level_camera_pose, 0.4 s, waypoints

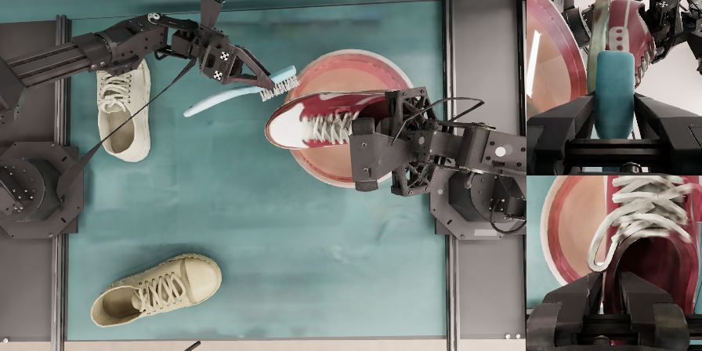R 193 637 83, -24 95 19, -12 -22 97, 11. L 13 648 179, 92 0 -40, -14 -93 -33, 30. Camera 854, 0 100 3, 100 0 0
R548659271476595519488478597011 L503662295592500460486407467030

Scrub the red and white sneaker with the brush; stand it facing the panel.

R550656269473595519496480598000 L497662296593514465501407463000
